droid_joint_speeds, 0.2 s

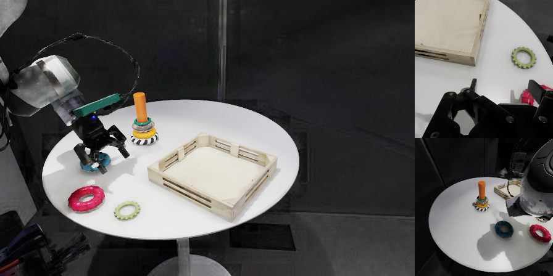R joints 23 26 13 -127 -55 123 -30, 452 166 75, 20 -62 -76, -95 -32 1, 88. Camera 179 -485 531, 61 62 -49, 71 -70 0

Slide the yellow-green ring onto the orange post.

[-0.12, -0.09, -0.19, -0.46, -0.14, 0.28, 0.33, 0.00]
